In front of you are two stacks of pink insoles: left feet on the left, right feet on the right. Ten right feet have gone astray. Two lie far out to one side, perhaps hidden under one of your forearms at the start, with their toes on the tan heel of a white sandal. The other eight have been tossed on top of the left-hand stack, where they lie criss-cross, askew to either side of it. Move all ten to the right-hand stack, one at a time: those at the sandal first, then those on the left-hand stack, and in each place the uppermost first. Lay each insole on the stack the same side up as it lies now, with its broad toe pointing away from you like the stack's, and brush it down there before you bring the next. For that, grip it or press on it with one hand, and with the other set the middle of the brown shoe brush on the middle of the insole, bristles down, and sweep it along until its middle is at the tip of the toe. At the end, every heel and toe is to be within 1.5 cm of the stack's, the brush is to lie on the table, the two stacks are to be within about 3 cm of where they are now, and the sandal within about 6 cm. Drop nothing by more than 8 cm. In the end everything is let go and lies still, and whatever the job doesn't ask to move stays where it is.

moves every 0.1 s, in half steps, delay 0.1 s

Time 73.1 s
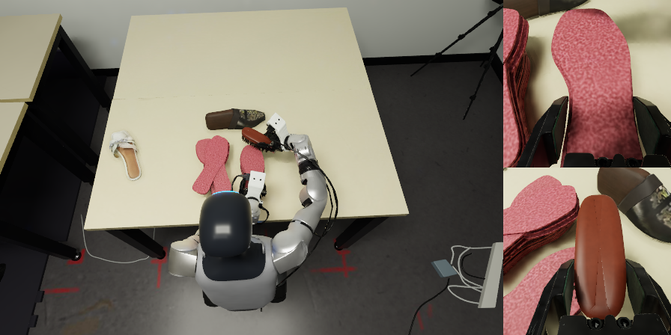C563 R504725394426551544555507583043e542697330 L498739361505550587598514486058e460735309

hold
L500498500500500500514
L500498502500500500513
L500500500500500500510
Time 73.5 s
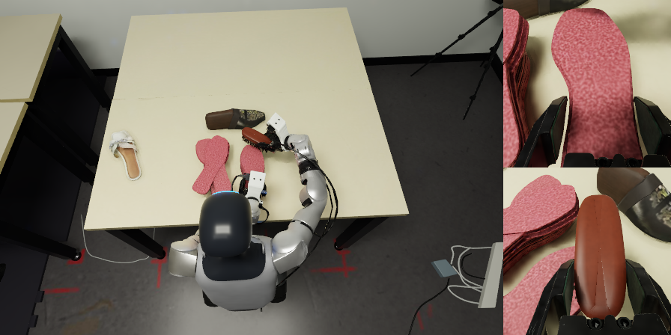C563 R504725394427552544555507583043e542697330 L498739361505550587598514486069e460735309

L500498502
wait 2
R525500485500496496490 L500480508502504500500
R551500468500492494490 L499464516502508500500
R556500462500490492490 L499460518502508500500
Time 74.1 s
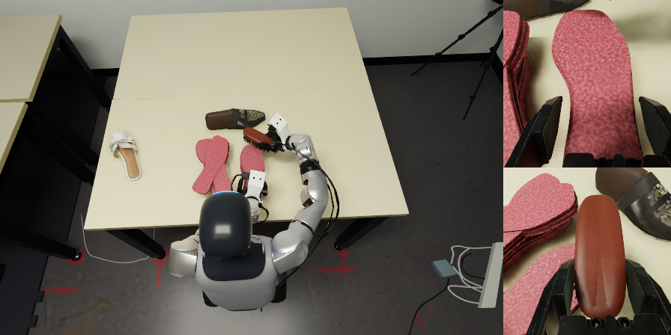C563 R509724392428553544555506583043e545697328 L498737363507549587598515484069e458735311

R550502460500488494490 L473470521504514496500
R550500458502486494490 L447478524506518494500
R554502460500488494490 L437478523508520492500e428504501
R554502460500488494490 L439480515505522488500e428502495
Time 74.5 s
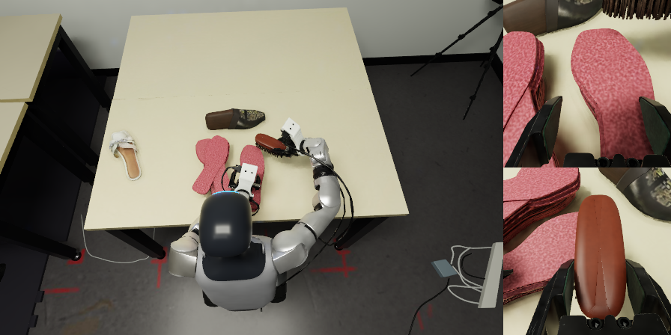C563 R518724387427556540550504586043e551696324 L491733367512547587597515478069e452733313

R556502458500488496490 L431484515503522488500
R560502461500490494490 L427486515502518492500
R535500476502492498490 L433488511500516490500
R515500489 L434492509496512490500
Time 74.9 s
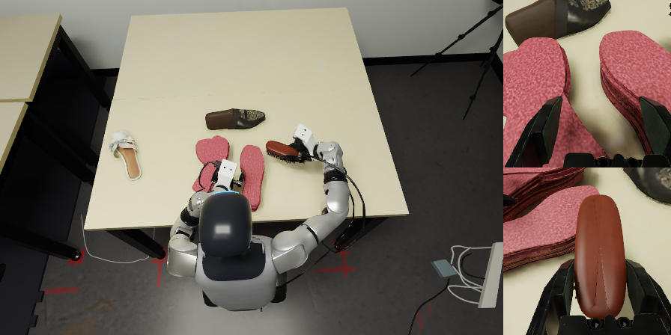C563 R527724380427558536545502589043e555694320 L479732369525545586594511467069e438732312

R504504496 L431494511496508492500
R504504496 L456492508498506492500
R502504498 L462492508500504494500
R502504498 L462494508
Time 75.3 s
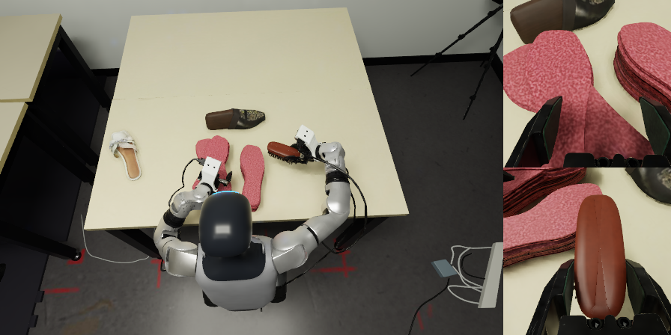C563 R528724380427558535543501590043e556694319 L470732370533547582592506460069e427729308

L454496510500498498500
L462496510
L465494510500498498500
L470494509
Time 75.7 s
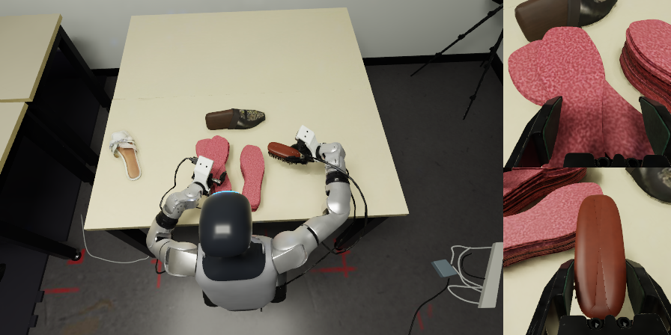C563 R528724379426558535543501590043e556695319 L465732370535547581591504458069e423727305

L470496509500496498500
L470496509
L470496509
L472494509500496500500
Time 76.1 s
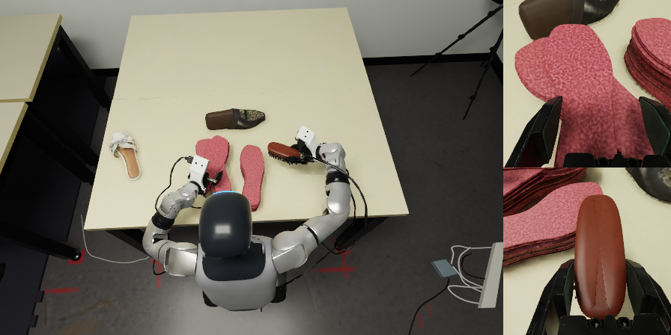C563 R528724379426558535543501590043e556695319 L462732371536547580591502458069e421726304

L478496507
L484496507
L488494505
L488494505
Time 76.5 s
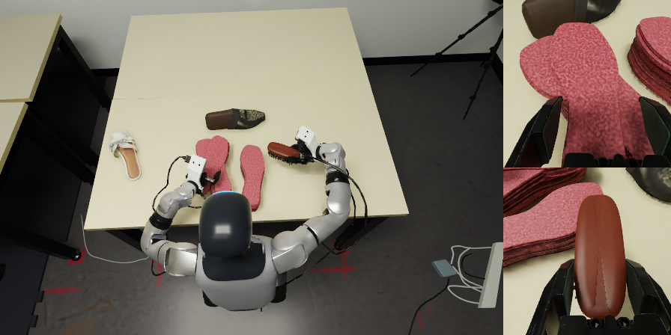C563 R528724379426558535543501590043e556695319 L460732371537548580591502458069e420725303

L488494505
L488494505
L490496504
L494498502
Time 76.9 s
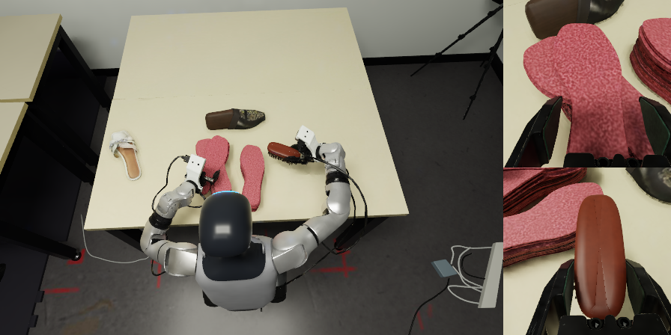C563 R528724379426558535543501590043e556695319 L459732371536547581591502459069e420725303

hold
hold
hold
L500512500
L500522502
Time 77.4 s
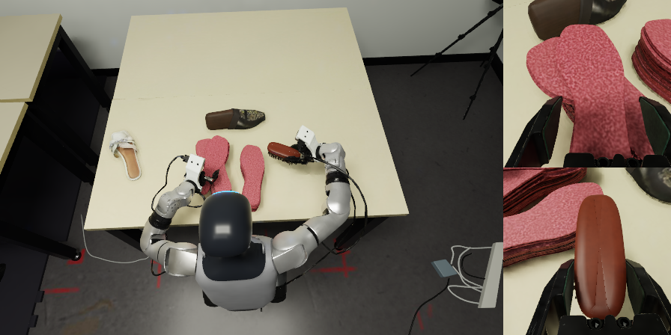C563 R528724379426558535543501590043e556695319 L459732372535547581591502459069e420725303

L500526504
L502524502
L504522500
L504520500
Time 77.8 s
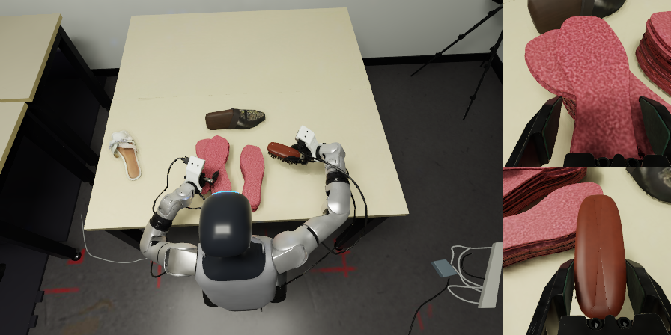C563 R528724379426558535543501590043e556695319 L458736372534547581592502460069e420726301

L504520500
L504518500502500498500
L504514500
L504508500
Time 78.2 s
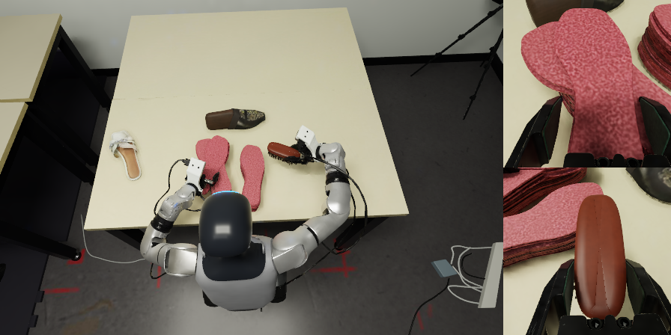C563 R528724379426558535543501590043e556695319 L458739372534547582592502460069e420727300

L504504500
L504504498
L504504498
L504504498
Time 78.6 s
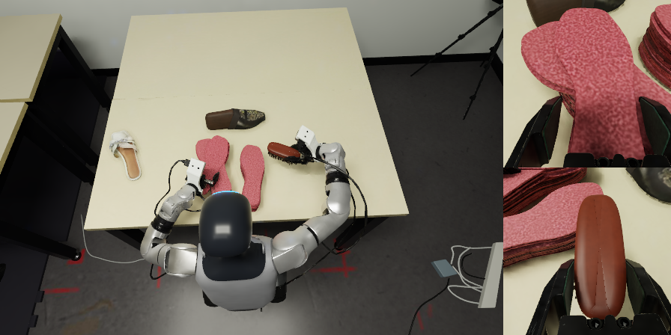C563 R528724379426558535543501590043e556695319 L458739372534546582592502460069e420727299

L504502498
hold
hold
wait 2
L500500498498500502475
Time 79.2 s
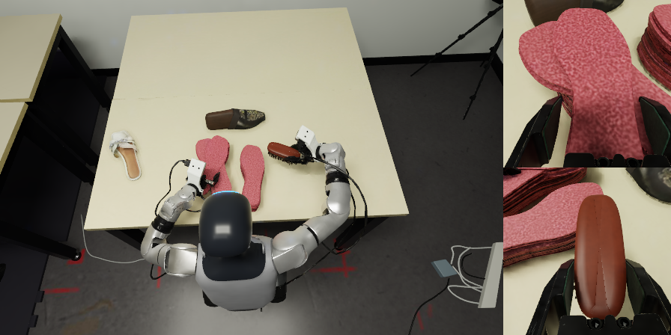C563 R528724379426558535543501590043e556695319 L459739372535546582592502460069e420727299

L500500498498500502475
L500502500500500500485
L500500500500500500486
L500500502500500500486
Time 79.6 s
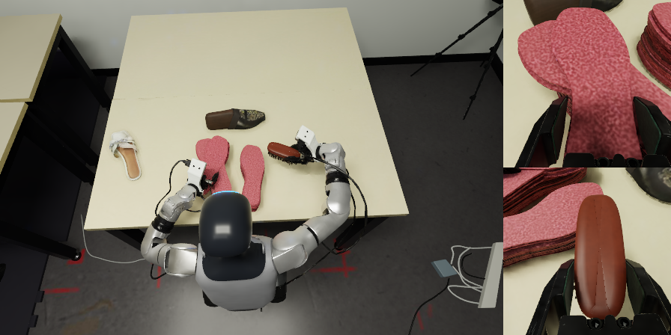C563 R528724379426558535543501590043e556695319 L459739372535546581592502460059e420727300

L500500500500500500486
L500478500
L500456500
L528454497504496500490
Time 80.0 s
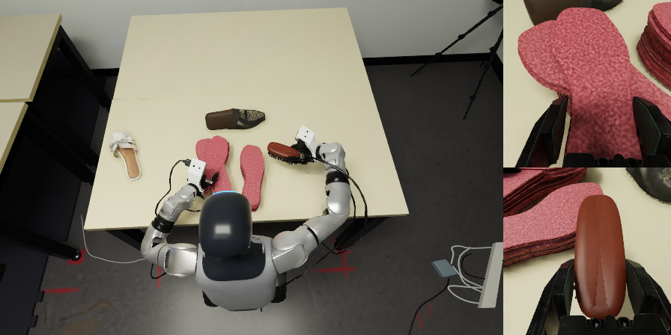C563 R528724379426558535543501590043e556695319 L459738372534547581591502460059e421728300

L556464493508492498490
L573480487508494498490
R480500493500492502490 L577490483506492502490
R458502488500484504490 L577494483506488504490
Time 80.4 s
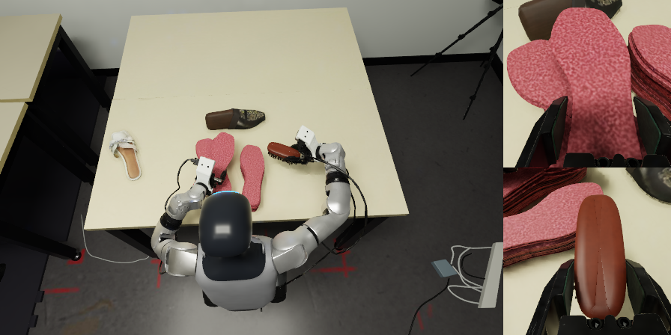C563 R528724379426558535543501590043e556695319 L468733371531544584593502464059e428730306

R449502484502478506490 L577498481504490502490
R445500484502476506490 L575502481502486504490
R445496484502474506490 L575504481502482506490
R445496484502476506490 L573506481500480506490
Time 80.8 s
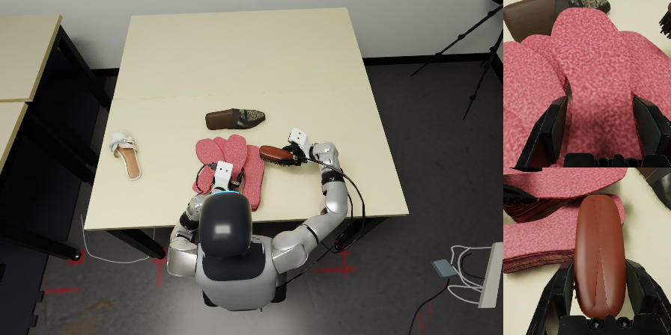C563 R520725377420555526532503595043e555696320 L482733368525544586596503471059e441735309

R449498484502476506490 L565510481498478508490
R453502486502478504490 L561508479498480506490
R468500491502486502490e490504510 L539504486500488506490e550500494
R488498497502494500490e496498504 L516498493502494504490e516496501
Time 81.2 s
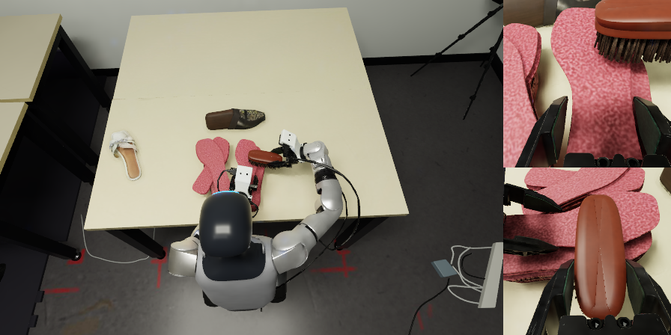C563 R511725374415551515520504598043e552698322 L493735364513547587598505483059e456736308

Re500496500 L506496498e498496508
R486498497502494500490 L524498491500498500490
R486496497502494500490e496500504 L529500489e514494505
R490496500e496500504 L522498491e508494506
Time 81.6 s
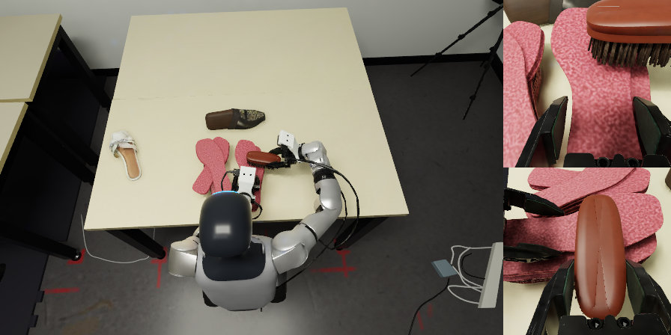C563 R510725374415551513517504598043e552698323 L494735364508547588599507487059e458736309

R486496497502494500490 L522498491500496500490
R488496499504494502490e496500504 L524498491e512494507
R488494499504494502490 L524496491
R484498495 L512500495
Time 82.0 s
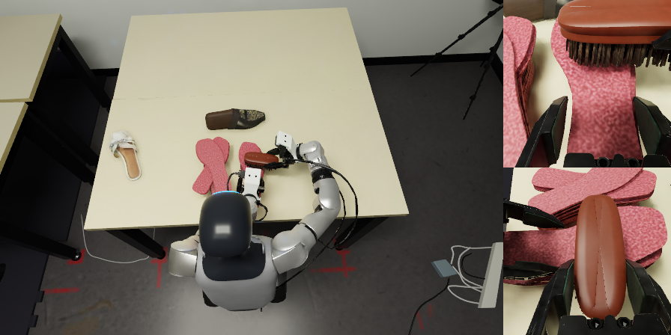C563 R508725373414550511515504599043e551699323 L496736363505548588599508490059e460735309

R480502491 L516502491
R479504487 L512504493
R482506489 L510504494
R484504489 L508502496
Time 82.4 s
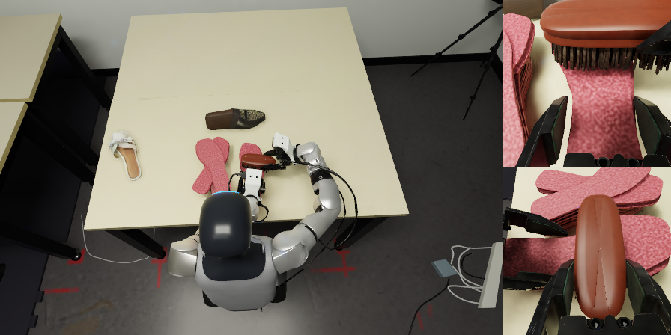C563 R506726372414550510513503599043e552699323 L497737362505548587599508490059e460735309

R484504491 L510502496
R486504491 L508502496
R490504494 L508502496
R494502496 L508498496
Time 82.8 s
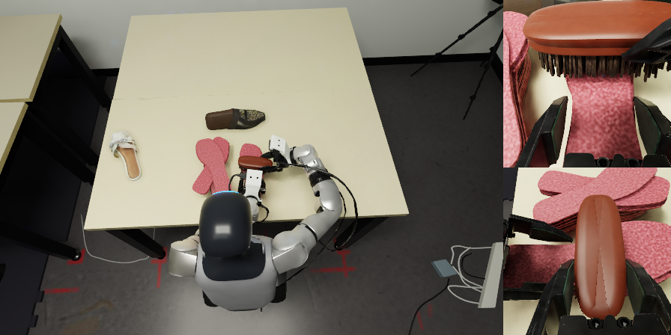C563 R503727370414550510513503599043e552699322 L497738362505548587599508490059e459735309

L508498496
L508496496
L508496496
L506496496
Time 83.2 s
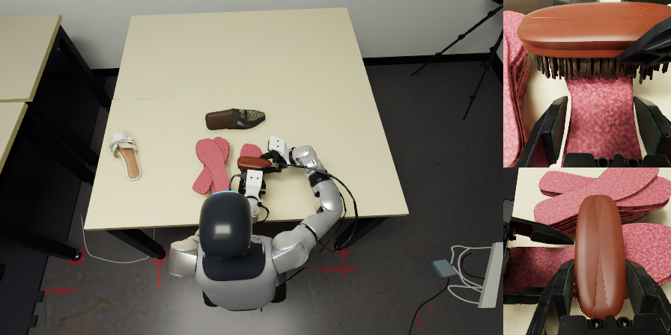C563 R502727370414550510513503599043e552699322 L498738362506548587599508489059e459735309

L504498498
hold
hold
hold
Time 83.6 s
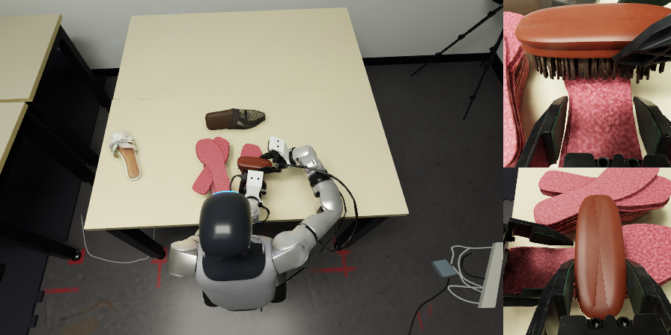C563 R502727370414550510513503599043e553699322 L498738362506548588599507489059e459736309

hold
R500510500 L500502498
R500518500 L498506498500504498490
R498526500 L498508500
R498528500 L496508500
R498524500 L498506500
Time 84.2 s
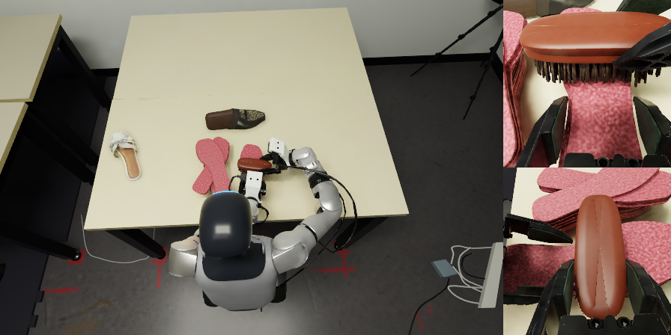C563 R502731369414549510513504599043e552701322 L498738362508547588599506487059e458736308

R498520502 L498504500e506504492
R497518516498508496490 L498504500e506504492
R495516528496518496490
R492514552494532496490
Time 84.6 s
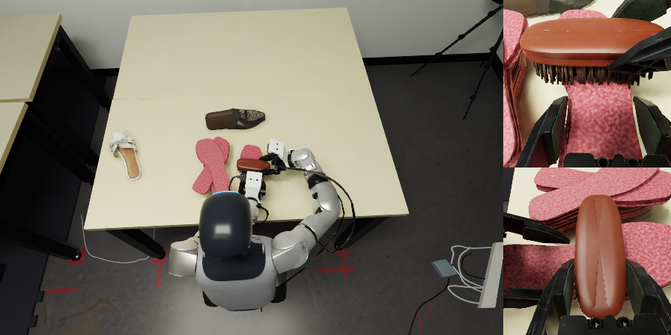C563 R501731371413548513516503599043e550702323 L498739362508547588599506487059e459737307

R491512570494538498490
R488512584492542498490
R492514588492542496490
R499514558494530496490
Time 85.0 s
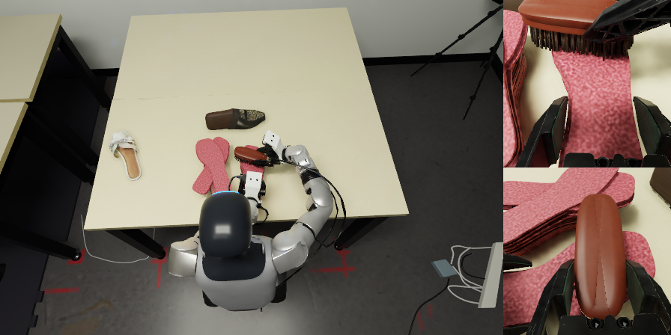C563 R498732383417549528534505594043e546702326 L498739362508547588599506487059e459737307

R499514556494528496490
R495512564496532496490
R495512568494536496490
R501512556494532494490
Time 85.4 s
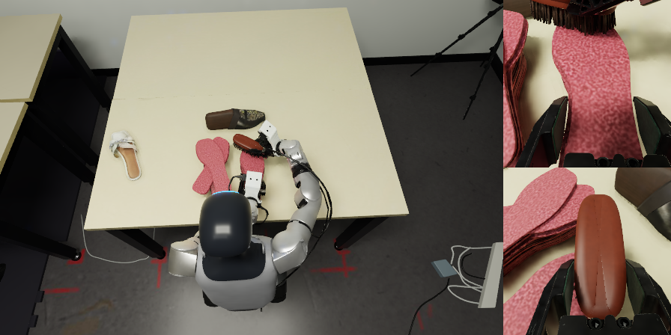C563 R496732394423549541551507586043e538702331 L498739362508547588599506487059e459737307

R507512532496520494490
R507512514496510494490
R506484500
R506464496
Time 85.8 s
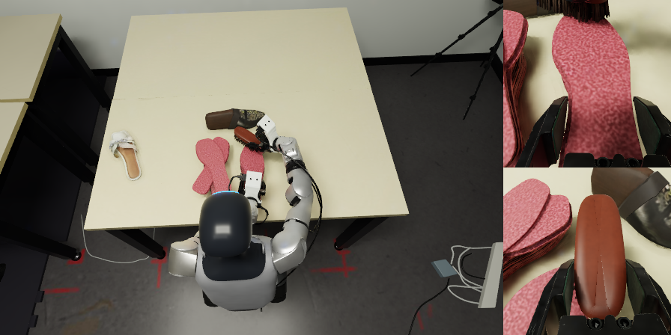C563 R497732399430551549561508579043e533700333 L498739362508547588599506487059e459737307

R500456494
R499462488502492500490
R509474484502490500490 L500500500
R509482488504492500490e516498495 Le498498506
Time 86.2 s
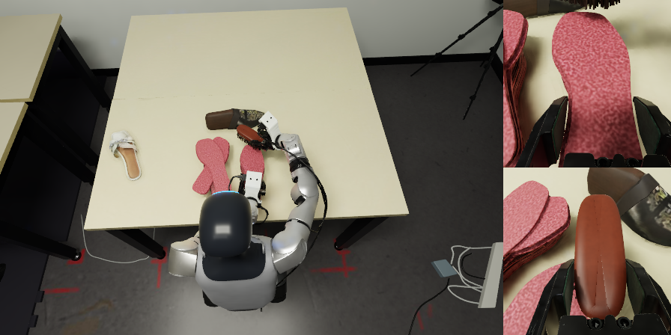C563 R499727398431553549561507579043e536698332 L498739362508547588599506487059e459737307

R505490488502492500490
R507492488502492500490 L500498500
R511490488502492498490
R510490490502494498490
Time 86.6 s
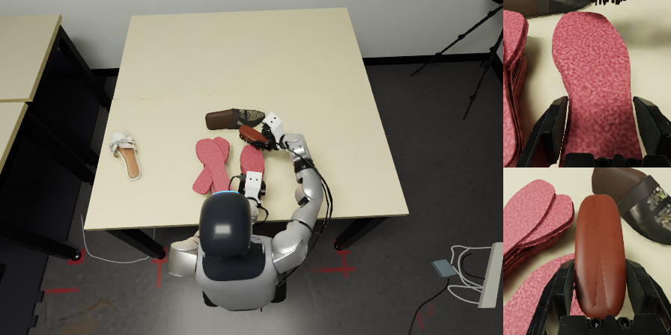C563 R502725396428552546558508581043e540698331 L498739362508547588599506487059e458736308

R508492490502494498490
R508494490500494498490 L500498500
R508492490502494500490 L500498500
R504494494
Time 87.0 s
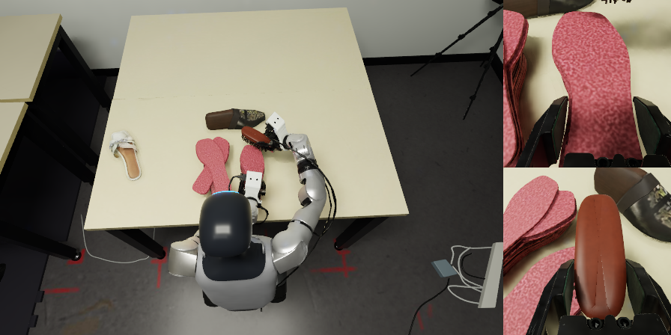C563 R504725395428552545556508582043e542697330 L498739362508547588599506487059e458736308

R500494496
R494494498
R496496500
R496496500
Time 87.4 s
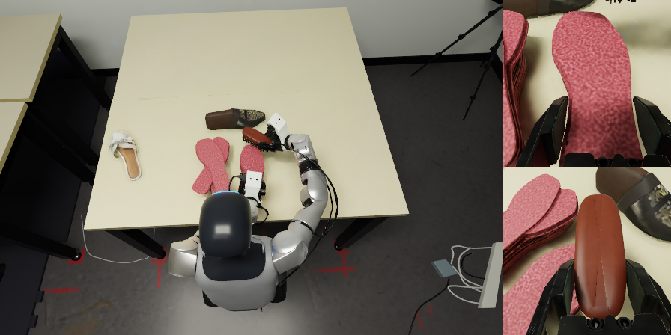C563 R505724394427552544556507583043e542697330 L498739362508547588599506487059e458736308

R498496500
R496496500
hold
hold
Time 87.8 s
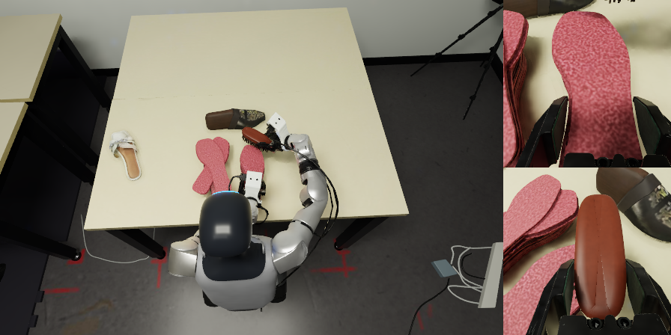C563 R505724394427552544555507583043e542697330 L498739362508547588599506487059e458736308

L500498502500500500514
L500498502500500500512
L500498502500500500509
hold
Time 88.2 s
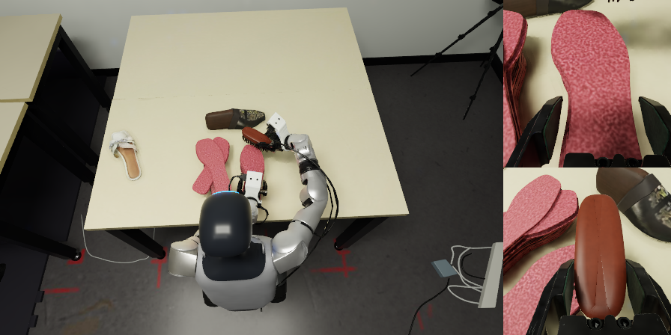C563 R504724394427552544555507583043e543697329 L498739362508548587599507487069e459736308

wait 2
R525500485500496496490 L500482508
R551498468500492494490 L499464516
R560500465500492494490 L499462516
R556502462498490494490 L469478521502496498500
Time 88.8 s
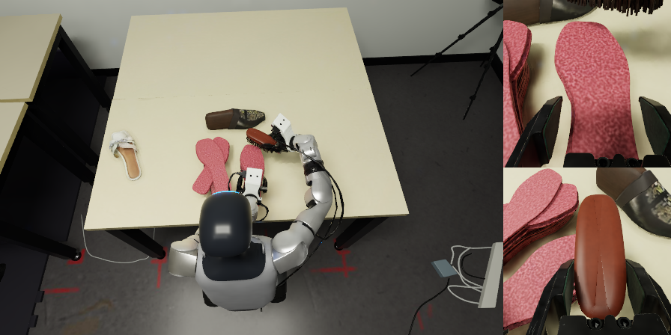C563 R510723391427553543553505584043e546696327 L498734363508547588599507487069e459735310

R556502460498488494490 L441492525506492496500
R560502463500490492490 L433492527508492492500
R564504459500490492490 L433494521506486490500e475516481
R568504457500490492490 L429496517504478490500e487516475
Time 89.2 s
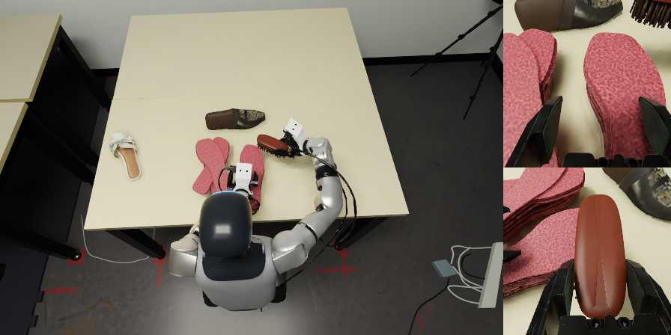C563 R521722384426556538547502588043e553695322 L488733368505545589600504492069e454735311

R562504463498492494490 L431498515504476494500
R537502478 L425498517504470496500
R518504491 L425502513502466494500
R512506497 L446502508502474494500e509510482
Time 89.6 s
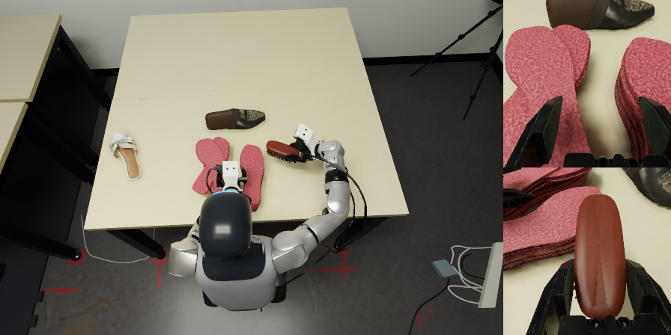C563 R527722380426558534542501591043e556694319 L476734370492544589600501509069e453737308

R512506499 L450504508502476496500e513510483
R510508498 L454504508502478498500
R510508498 L448506508502478500500
R508506498 L462506506500482498500
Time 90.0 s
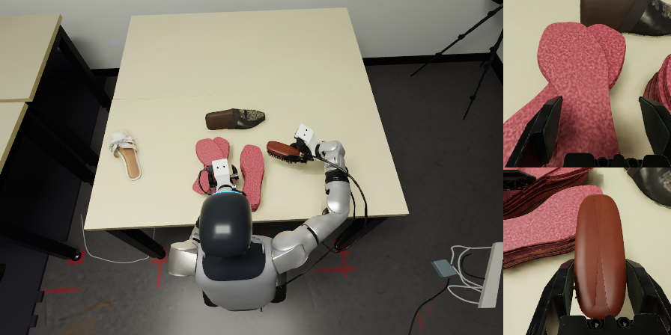C563 R528723379426558534543502590043e556694319 L468734372481544588597498522069e453738305

R506502500 L476514503500490500500
L490520502e507508484
L498520500e507508480
L500512500
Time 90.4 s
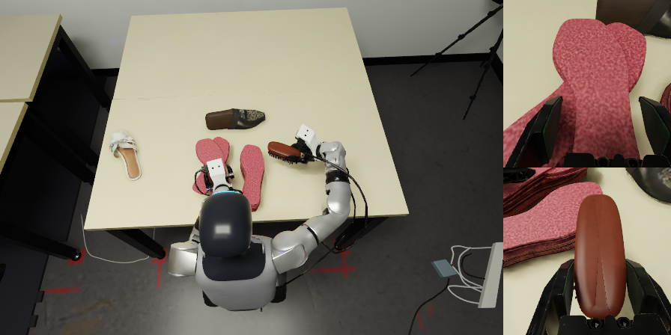C563 R528723379426558534543502590043e556694319 L465737372477544587596497526069e453739304

L496510500
L500514500
L500518498
L502516498
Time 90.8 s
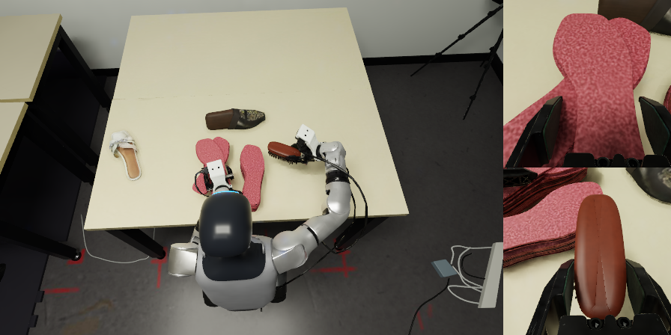C563 R528723379426558534543502590043e556694319 L464739372476544587596497527069e453740302

L504510498
L504506498
L504504498
L504504498
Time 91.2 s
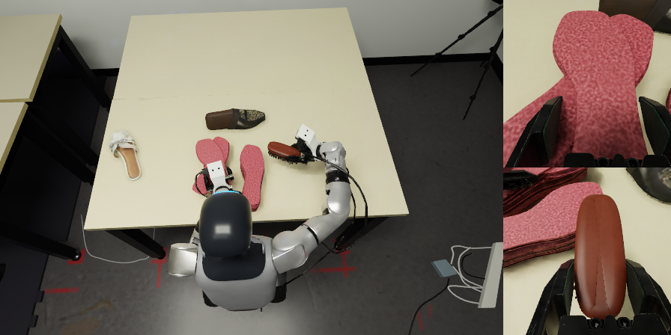C563 R528723379426558534543502590043e556694319 L464740372476544587596497528069e453740302

L504504498
L504504498
L504504498
L502504498
hold
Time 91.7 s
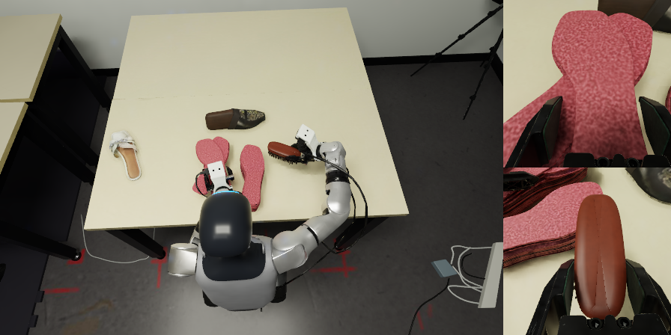C563 R528723379426558534543502590043e556694319 L464740372476543587596498527069e453740301

hold
hold
hold
L500500500500500500476
L500500500500500500476
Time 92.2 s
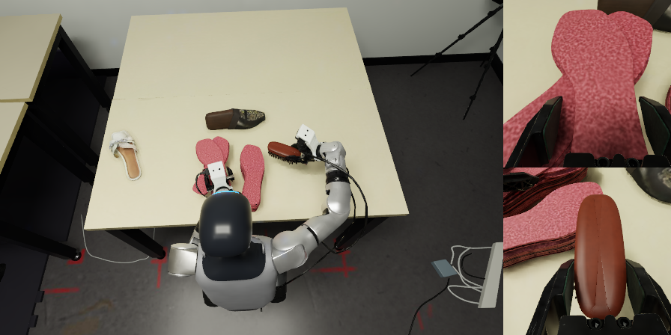C563 R528723379426558534543502590043e556694319 L464740372476543587596498527065e453740301

L502500500498500500484
L502500500500500500486
L500500500500500500486
L500500500500500500486
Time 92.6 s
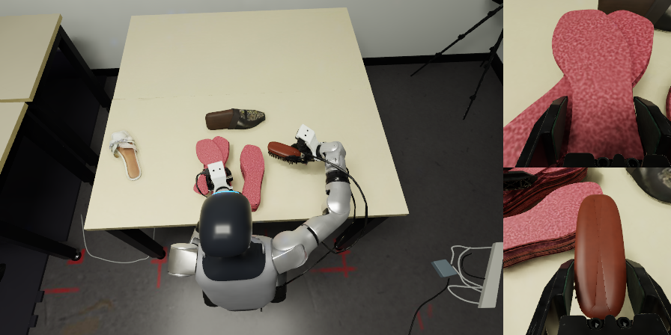C563 R528723379426558534543502590043e556694319 L464740372476543587596498527059e453740302

L500470500
Re502500498 L500470500e509492518
L498444500
L494456500
